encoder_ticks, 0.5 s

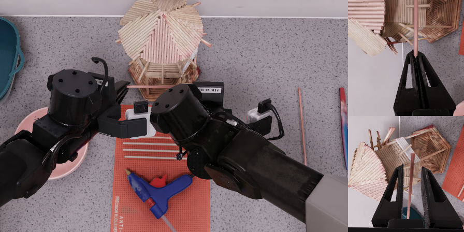R joints 48 115 -93 24 -42 123, 397 -59 196, 75 -7 -66, -66 -1 -75, 19. L joints -33 104 -65 -8 4 73, 412 85 184, 68 -41 -61, -66 1 -75, 4. Camera 149 7 857, 30 -2 -95, 0 -100 2
2598,3356,992,2321,1575,3451,19,1673,3234,1305,1953,2098,2884,4

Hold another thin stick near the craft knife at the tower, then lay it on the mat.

2463,3223,1171,2263,1831,3213,20,1683,3286,1265,2072,2050,2828,0
